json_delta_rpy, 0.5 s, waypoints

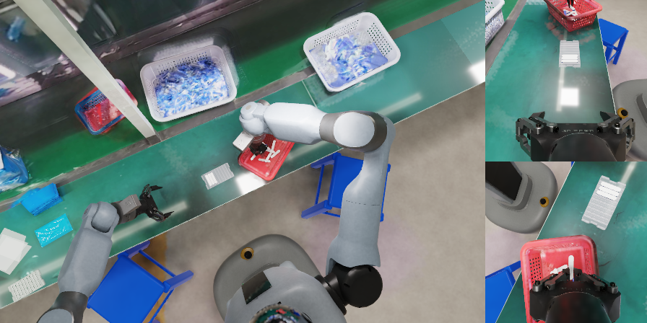R 460 -256 75, -13 3 -99, 95 30 -12, 8. L 499 123 50, -5 -57 -82, -100 9 0, 103. Camera 229 -44 1303, 19 -12 -98, -55 -84 0

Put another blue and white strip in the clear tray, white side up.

{"right": {"position": {"x": 10.8, "y": 73.0, "z": 18.7}, "rotation": {"roll": -1.2, "pitch": -5.5, "yaw": 48.6}, "grip": 0.02}, "left": {"position": {"x": 0.0, "y": 0.1, "z": -0.2}, "rotation": {"roll": -0.1, "pitch": 0.0, "yaw": 0.0}}}
